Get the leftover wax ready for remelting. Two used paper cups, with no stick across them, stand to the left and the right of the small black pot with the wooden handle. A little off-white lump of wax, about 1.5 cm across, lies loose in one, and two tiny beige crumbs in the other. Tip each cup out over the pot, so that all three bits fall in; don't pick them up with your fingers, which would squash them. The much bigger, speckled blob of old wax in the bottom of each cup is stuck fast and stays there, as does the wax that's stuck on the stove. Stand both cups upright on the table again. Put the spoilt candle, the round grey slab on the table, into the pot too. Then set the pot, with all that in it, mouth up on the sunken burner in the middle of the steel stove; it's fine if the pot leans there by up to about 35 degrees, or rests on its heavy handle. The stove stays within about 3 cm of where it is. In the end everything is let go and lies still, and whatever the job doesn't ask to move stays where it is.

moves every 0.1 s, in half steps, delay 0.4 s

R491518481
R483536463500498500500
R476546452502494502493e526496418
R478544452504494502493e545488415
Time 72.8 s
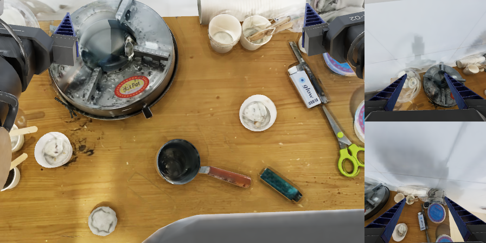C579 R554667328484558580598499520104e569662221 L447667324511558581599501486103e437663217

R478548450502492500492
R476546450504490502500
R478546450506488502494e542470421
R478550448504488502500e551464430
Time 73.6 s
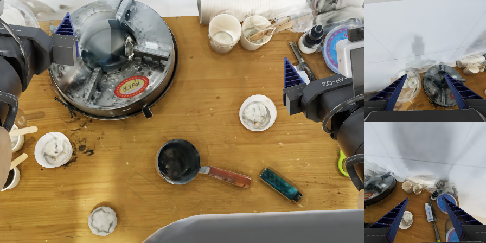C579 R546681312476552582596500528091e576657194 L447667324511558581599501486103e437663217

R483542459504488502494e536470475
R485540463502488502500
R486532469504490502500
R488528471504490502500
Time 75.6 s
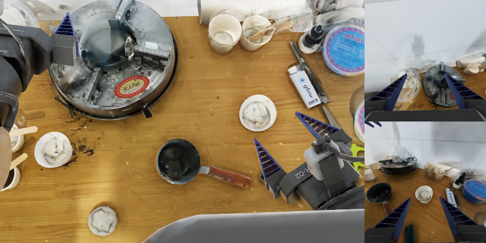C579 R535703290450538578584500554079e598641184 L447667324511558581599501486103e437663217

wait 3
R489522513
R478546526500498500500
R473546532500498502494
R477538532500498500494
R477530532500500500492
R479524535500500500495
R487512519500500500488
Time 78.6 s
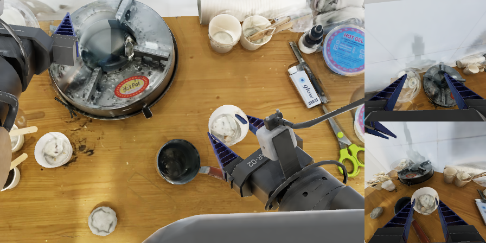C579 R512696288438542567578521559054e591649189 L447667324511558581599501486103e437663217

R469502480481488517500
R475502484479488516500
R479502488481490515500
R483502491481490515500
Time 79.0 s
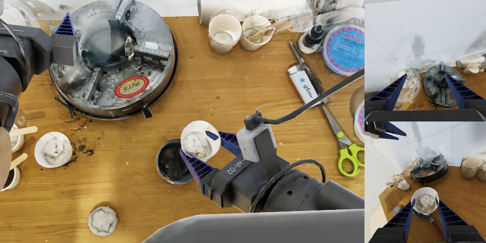C579 R501695282428543555570540560054e592650194 L447667324511558581599501486103e437663217

R485502491481490515500
R488502495485492511500
R488502493489494507500
R490502493494496506500
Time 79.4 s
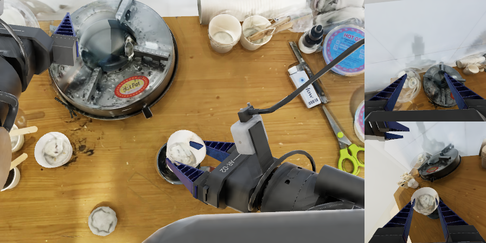C579 R495695278419541543559557557054e598650204 L447667324511558581599501486103e437663217

R490502493496498504500
R490502495
R488500495498498502500
R492498495
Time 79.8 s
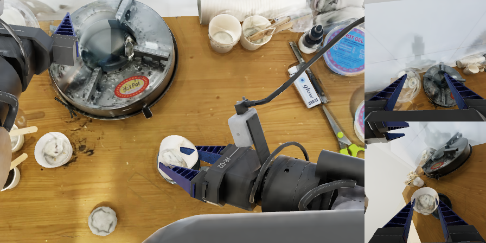C579 R492695277414538535551567554054e601649211 L447667324511558581599501486103e437663217

hold
hold
hold
hold
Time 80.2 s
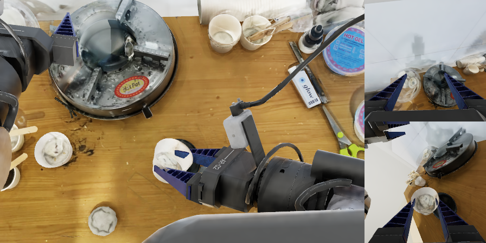C579 R490696275413537533550569553054e600649212 L447667324511558581599501486103e437663217

R500500500471512510500
R500500500444524522500
R502502500423532530500
R504504500411538533500
R504504502409540533500
R502502502411538533500
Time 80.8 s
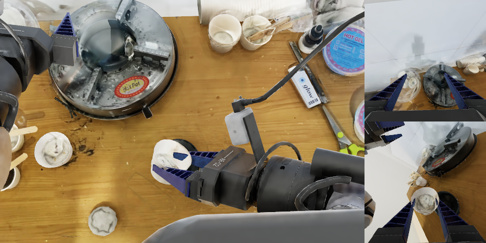C579 R490695275413537533548578539054e599650212 L447667324511558581599501486103e437663217

R502502502420534530500
R502504500428530527500
R502504500440526522500
R502502500448522518500e482506479
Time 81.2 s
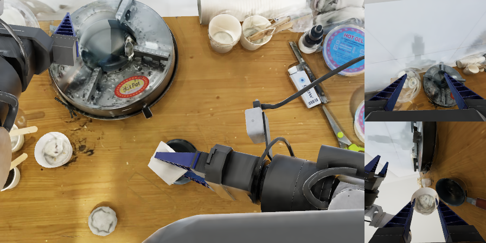C579 R490696275413536533527592471054e596652208 L447667324511558581599501486103e437663217

R502500500459518517500e481506481
R502502500467516514500
R502504500481508507500
hold
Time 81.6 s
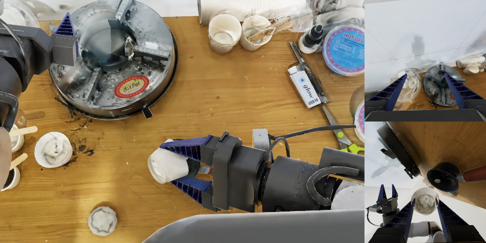C579 R490696275413537532501568426054e593653205 L447667324511558581599501486103e437663217

hold
hold
hold
R500500500537486485500
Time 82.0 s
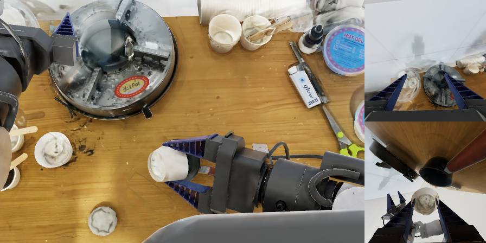C579 R490696275413536533490552415054e590654202 L447667324511558581599501486103e437663217

R500500500574470472500
R498496500587464468500
R500498502587464468500
R500496500585464468500
R500496500587464468500e506498504
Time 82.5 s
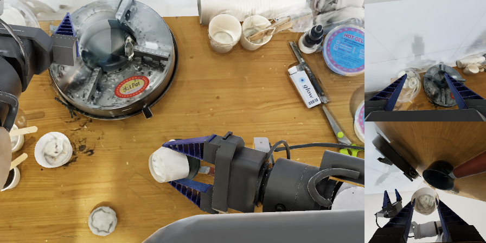C579 R490697275413537533500567426054e591654203 L447667324511558581599501486103e437663217

R498496500587464468500e504498502
R498498498585464468500
R498496498585464468500
R498496500587464468500
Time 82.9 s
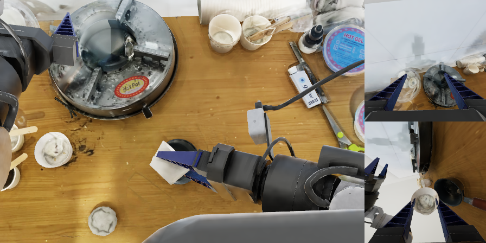C579 R491696275413536533533593486054e594653206 L447667324511558581599501486103e437663217

R498496498587464468500
R498496496587464468500
R519496511550480482500
R542498527515498493500e525482510
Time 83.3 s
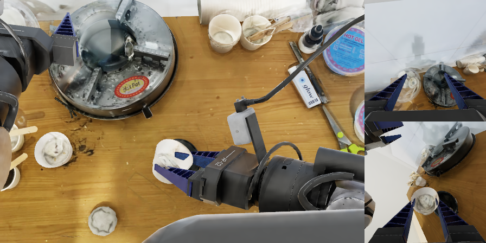C579 R491696276413536533549570553054e596652208 L447667324511558581599501486103e437663217

R557500542506512494500e519484489
R561504541507518492500
R559500539509522491500
R559498541513526491500
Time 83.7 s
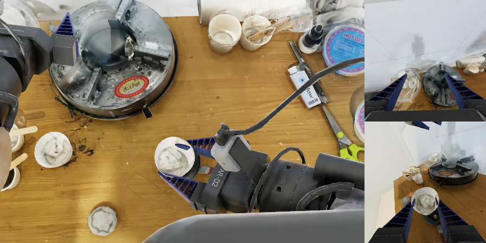C579 R493695277413536533544529585054e601649210 L447667324511558581599501486103e437663217

R557496538513530491500
R557498538513530491500
R557496538513530491500
R559498541513530491500
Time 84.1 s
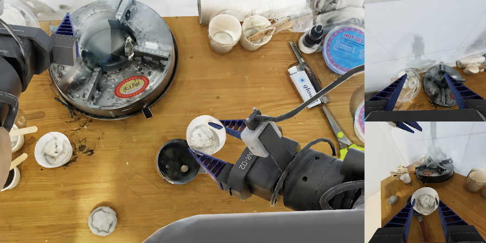C579 R505696286421539547557521580054e602647205 L447667324511558581599501486103e437663217

R555510536511526493500
R554522534509524493500
R540544523505516492500
R523550514504510496500
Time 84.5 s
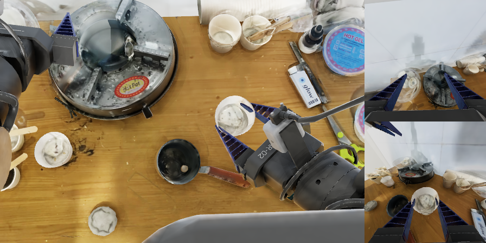C579 R517697294435539566573508567054e595648193 L447667324511558581599501486103e437663217

R512542507502506498500
R506534502
R504528502
R504528502
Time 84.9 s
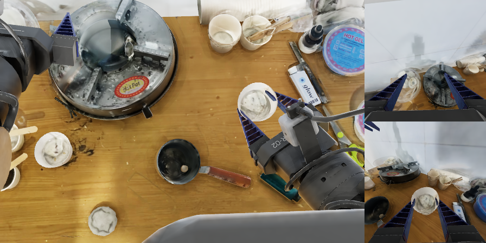C579 R526702300447537576583501556054e588650189 L447667324511558581599501486103e437663217

R502524500
R502518500
R502512500
R502512500
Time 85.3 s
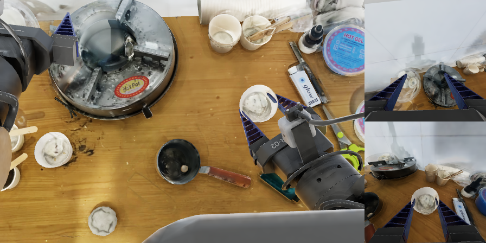C579 R527709301449537578584501554054e589651192 L447667324511558581599501486103e437663217

R500512500
R500514498
R500512500
R502508500500500500520
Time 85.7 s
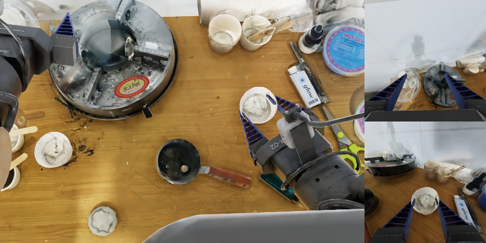C579 R528712301449537578584501555054e590652194 L447667324511558581599501486103e437663217

R502502500500500500520
R500500500500500500513
R500500498
hold
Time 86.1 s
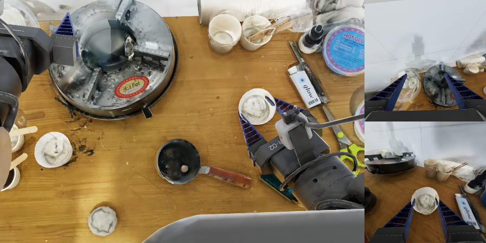C579 R528714301449537578584501555057e591652196 L447667324511558581599501486103e437663217

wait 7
R505472490
R509444481
R498428478502498500500
R484424477
R470432476502492500500
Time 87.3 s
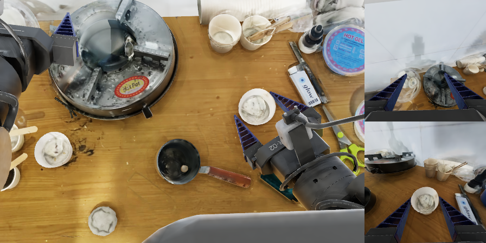C579 R528714301449537577584501555073e591651195 L447667324511558581599501486103e437663217

R464440477500486500500
R451456480500478498500
R441466483502474498500
R431482487502470500500
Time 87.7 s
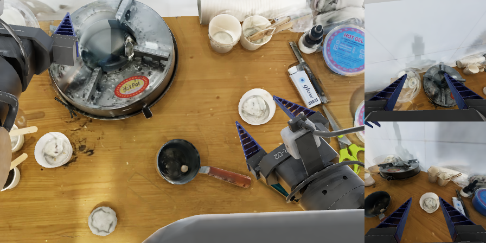C579 R526701296447537576582501557073e589648186 L447667324511558581599501486103e437663217

R429492489500466500500
R431500489500466498500
R431502489500466498500
R429504487500466498500
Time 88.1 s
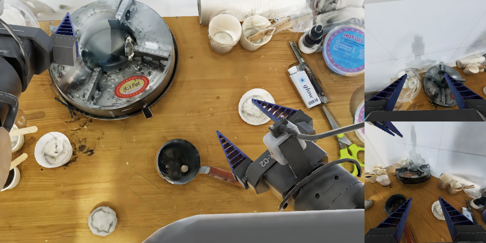C579 R516693292436538567573500569073e591648188 L447667324511558581599501486103e437663217

R431502489500466498500
R431502489500466498500
R432502491502466496500
R433504489500466498500
